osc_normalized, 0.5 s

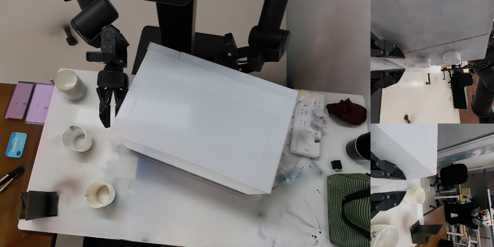R 399 -84 184, 92 14 -36, 11 -99 -10, 26. L 133 97 82, 23 -92 -31, -97 -20 -13, 24. Camera 561 173 915, -27 -5 -96, -20 98 0

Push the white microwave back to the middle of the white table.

[0.038, 0.029, 0.014, 0.011, -0.002, 0.022, 0.47, 0.037, -0.003, 0.030, 0.000, -0.001, 0.038, 0.48]
